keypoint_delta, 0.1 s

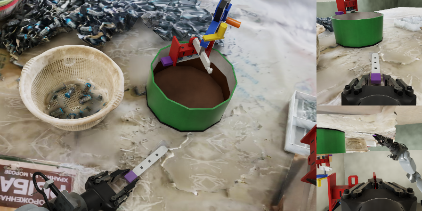R 421 686 317, -98 0 21, -21 0 -98, 5. L 56 841 367, 64 42 65, 71 1 -71, 33. Camera 851, 12 82 56, 99 -14 0

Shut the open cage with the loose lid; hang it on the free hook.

R500500500499500495501500505 L500502501476500522523501475
